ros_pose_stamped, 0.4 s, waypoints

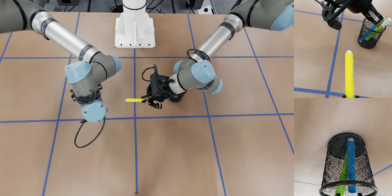R 468 -247 110, -66 -35 -66, 46 -89 1, 30. L 554 38 137, -2 -65 -76, -99 -9 10, 14. Camera 849 -1 812, -41 7 -91, 5 100 5
right_pose: {position: {x: 0.4683, y: -0.2472, z: 0.1104}, orientation: {x: 0.886, y: 0.213, z: -0.399, w: 0.102}}
right_gripper: {position: 0.0301}
left_pose: {position: {x: 0.5543, y: 0.0375, z: 0.1366}, orientation: {x: 0.705, y: -0.621, z: 0.218, w: 0.266}}
left_gripper: {position: 0.0141}

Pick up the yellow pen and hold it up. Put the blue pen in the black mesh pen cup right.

right_pose: {position: {x: 0.4749, y: -0.2424, z: 0.1271}, orientation: {x: 0.886, y: 0.213, z: -0.400, w: 0.103}}
right_gripper: {position: 0.0295}
left_pose: {position: {x: 0.5452, y: 0.0255, z: 0.1473}, orientation: {x: 0.634, y: -0.683, z: 0.222, w: 0.288}}
left_gripper: {position: 0.0002}
